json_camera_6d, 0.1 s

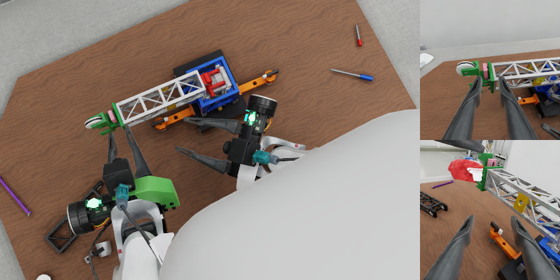R -30 -7 713, -96 -26 10, 26 -96 -2, 40. L -116 -2 658, -26 -87 41, 96 -27 5, 19. Camera 817, 0 -17 -99
{"right": {"position": [-0.030, -0.007, 0.713], "rotation": [-0.100, -0.011, -0.995, 0.262, -0.965, -0.016], "gripper": 0.040}, "left": {"position": [-0.116, -0.002, 0.658], "rotation": [-0.069, -0.410, -0.910, 0.963, -0.267, 0.047], "gripper": 0.019}}

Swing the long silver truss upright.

{"right": {"position": [-0.030, -0.008, 0.713], "rotation": [-0.187, 0.127, -0.974, 0.256, -0.951, -0.173], "gripper": 0.041}, "left": {"position": [-0.115, 0.001, 0.654], "rotation": [-0.034, -0.418, -0.908, 0.990, -0.139, 0.027], "gripper": 0.020}}
